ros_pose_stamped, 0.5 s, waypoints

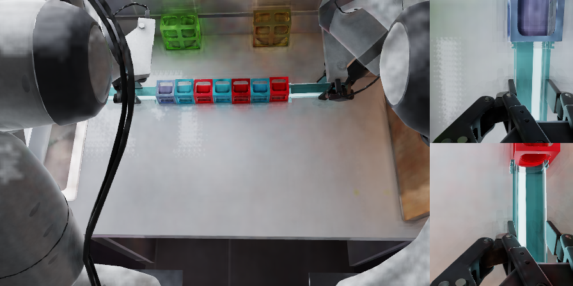R 494 -185 29, -1 39 -92, 100 2 0, 37. L 491 266 22, 0 -15 -99, -100 1 0, 38. Camera -2 2 912, 37 7 -92, 2 -100 -7
right_pose: {position: {x: 0.4941, y: -0.1853, z: 0.0292}, orientation: {x: -0.686, y: -0.701, z: -0.136, w: 0.142}}
right_gripper: {position: 0.0373}
left_pose: {position: {x: 0.4908, y: 0.2661, z: 0.0219}, orientation: {x: 0.703, y: -0.708, z: 0.052, w: 0.051}}
left_gripper: {position: 0.0376}

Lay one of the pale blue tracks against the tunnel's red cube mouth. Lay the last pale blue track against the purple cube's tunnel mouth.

right_pose: {position: {x: 0.4918, y: -0.1890, z: 0.0281}, orientation: {x: -0.687, y: -0.700, z: -0.135, w: 0.140}}
right_gripper: {position: 0.0001}
left_pose: {position: {x: 0.4899, y: 0.2717, z: 0.0228}, orientation: {x: 0.703, y: -0.707, z: 0.053, w: 0.052}}
left_gripper: {position: 0.0001}
